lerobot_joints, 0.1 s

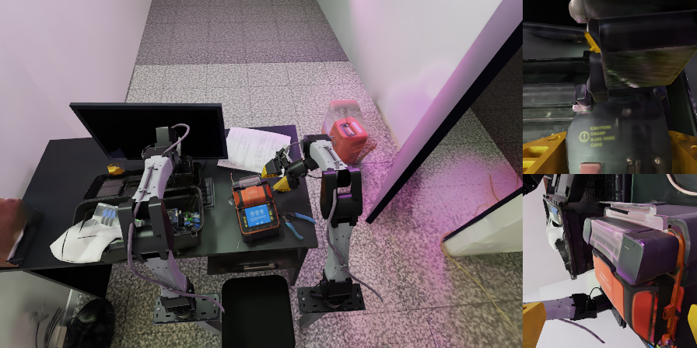R joints 3 123 99 -78 -63 -12, 372 -64 144, -14 89 -44, 4 -44 -90, 94. L joints 4 106 88 -44 -3 -1, 456 272 139, 47 10 -88, 12 -99 -5, 57. Camera -151 -8 973, 56 -2 -83, -6 -100 -1
{"right_j1.pos": 2.8, "right_j2.pos": 123.3, "right_j3.pos": 98.5, "right_j4.pos": -78.1, "right_j5.pos": -63.0, "right_j6.pos": -12.3, "right_grip.pos": 100, "left_j1.pos": 3.7, "left_j2.pos": 105.9, "left_j3.pos": 87.8, "left_j4.pos": -43.7, "left_j5.pos": -3.4, "left_j6.pos": -1.3, "left_grip.pos": 61}

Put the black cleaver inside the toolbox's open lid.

{"right_j1.pos": 2.8, "right_j2.pos": 123.3, "right_j3.pos": 98.5, "right_j4.pos": -78.1, "right_j5.pos": -63.0, "right_j6.pos": -12.3, "right_grip.pos": 100, "left_j1.pos": 3.7, "left_j2.pos": 106.7, "left_j3.pos": 83.5, "left_j4.pos": -39.5, "left_j5.pos": -3.4, "left_j6.pos": -1.7, "left_grip.pos": 18}
